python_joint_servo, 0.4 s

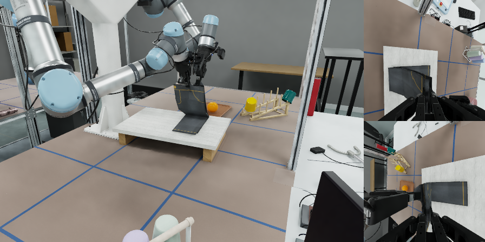R joints 44 -47 99 -68 134 76, 469 -1 318, -4 56 -83, 5 -83 -56, 12. L joints -49 -137 -99 -95 -135 -74, 507 39 323, -3 -40 -92, 10 -91 39, 12. Camera 956 -1087 603, -40 84 -37, 90 43 1
right.servo_j([0.761, -0.823, 1.732, -1.186, 2.331, 1.332])
right.gripper.move(0.012)
left.servo_j([-0.848, -2.391, -1.727, -1.653, -2.352, -1.294])
left.gripper.move(0.012)

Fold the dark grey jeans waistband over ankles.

right.servo_j([0.765, -1.044, 1.538, -0.640, 2.357, 1.422])
right.gripper.move(0.000)
left.servo_j([-0.696, -2.554, -1.380, -1.817, -2.205, -1.341])
left.gripper.move(0.000)
